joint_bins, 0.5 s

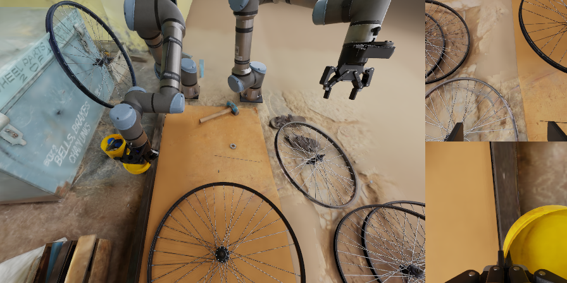R joints -87 -118 -87 -65 90 3, 657 -318 125, 0 0 -100, 1 -100 0, 3. L joints -50 -82 -93 -72 73 37, 534 405 447, 47 2 -88, 1 -100 -1, 88. Camera 1025 -19 831, -58 -1 -81, -6 100 3

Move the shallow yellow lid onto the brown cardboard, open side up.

163 128 109 147 128 163 0 128 128 128 128 128 128 255
